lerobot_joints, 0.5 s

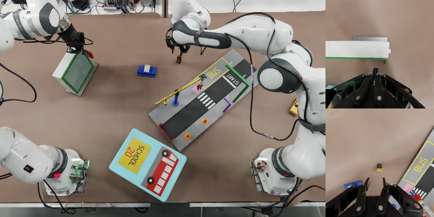R joints 23 52 23 -65 -17 113 68, 588 -55 124, -7 2 -100, -38 -92 1, 43. L joints -33 5 26 -123 -15 126 -69, 530 432 213, -6 -13 -99, 94 -34 -1, 0. Camera -80 21 1045, 34 1 -94, 0 -100 -1
{"right_j1.pos": 22.7, "right_j2.pos": 52.0, "right_j3.pos": 23.3, "right_j4.pos": -65.1, "right_j5.pos": -17.0, "right_j6.pos": 112.6, "right_j7.pos": 67.7, "right_grip.pos": 50, "left_j1.pos": -33.2, "left_j2.pos": 5.0, "left_j3.pos": 26.3, "left_j4.pos": -123.1, "left_j5.pos": -14.6, "left_j6.pos": 126.2, "left_j7.pos": -68.8, "left_grip.pos": 0}

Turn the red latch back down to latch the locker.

{"right_j1.pos": 22.7, "right_j2.pos": 52.0, "right_j3.pos": 23.3, "right_j4.pos": -65.1, "right_j5.pos": -17.0, "right_j6.pos": 112.6, "right_j7.pos": 67.7, "right_grip.pos": 50, "left_j1.pos": -40.5, "left_j2.pos": 7.9, "left_j3.pos": 26.2, "left_j4.pos": -118.7, "left_j5.pos": 5.4, "left_j6.pos": 126.2, "left_j7.pos": -96.5, "left_grip.pos": 0}
